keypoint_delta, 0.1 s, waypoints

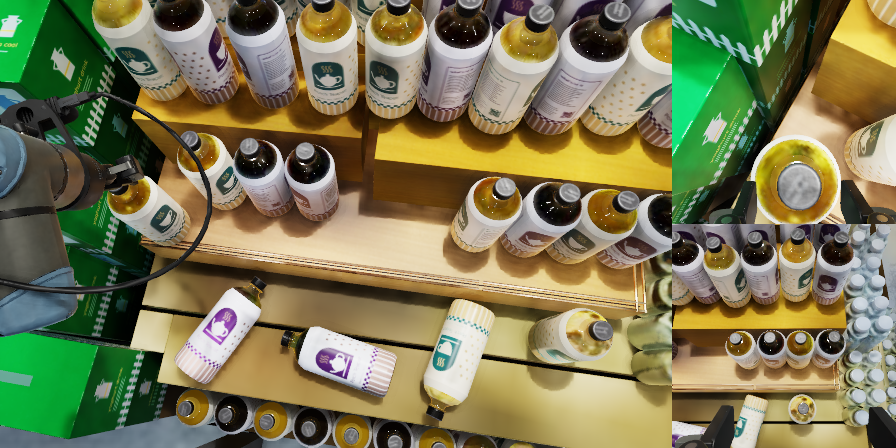R 331 249 60, 6 88 48, 99 2 -15, 88. L -381 621 279, -14 92 36, 93 0 37, 58. Camera 953, -6 95 32, 100 6 0

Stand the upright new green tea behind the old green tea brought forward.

L504482490504501499495500497
